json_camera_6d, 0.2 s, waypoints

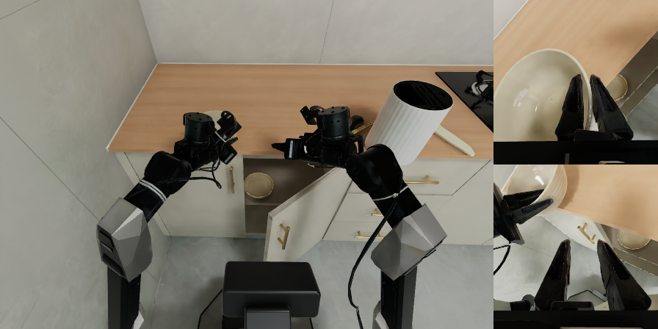R 88 -50 645, -63 -16 76, 77 -4 64, 32. L -41 -78 698, 47 -34 81, 67 74 -7, 12. Camera 753, -1 -66 -75
{"right": {"position": [0.088, -0.050, 0.645], "rotation": [0.071, -0.986, -0.149, 0.771, -0.040, 0.635], "gripper": 0.032}, "left": {"position": [-0.041, -0.078, 0.698], "rotation": [0.577, -0.579, -0.576, 0.668, 0.740, -0.074], "gripper": 0.012}}

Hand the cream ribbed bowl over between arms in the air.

{"right": {"position": [0.088, -0.050, 0.645], "rotation": [0.071, -0.986, -0.149, 0.771, -0.040, 0.636], "gripper": 0.032}, "left": {"position": [-0.022, -0.055, 0.674], "rotation": [0.573, -0.556, -0.603, 0.612, 0.779, -0.137], "gripper": 0.000}}
